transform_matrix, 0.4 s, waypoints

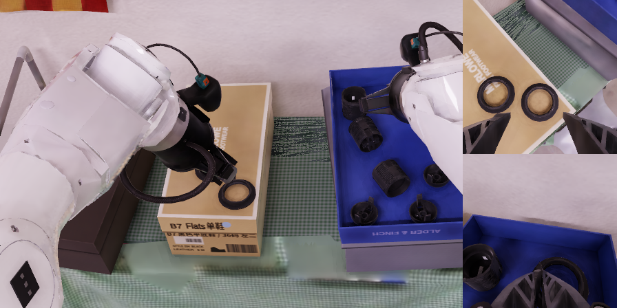R 733 -52 152, 70 20 -69, 26 -97 -1, 2. L 572 196 185, 27 -27 -93, -64 -77 4, 57. Camera -2 3 957, 61 18 -78, 11 -98 -14
right matrix: 0.666 0.256 0.701 0.733 0.165 -0.967 0.196 -0.052 0.727 -0.015 -0.686 0.152; gripper: 0.002
left matrix: 0.720 -0.640 0.267 0.572 -0.582 -0.767 -0.269 0.196 0.377 0.038 -0.926 0.185; gripper: 0.057

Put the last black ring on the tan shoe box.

right matrix: 0.659 0.274 0.700 0.722 0.180 -0.962 0.207 -0.029 0.730 -0.011 -0.683 0.182; gripper: 0.000
left matrix: 0.764 -0.571 0.300 0.571 -0.519 -0.820 -0.239 0.206 0.383 0.027 -0.923 0.218; gripper: 0.058
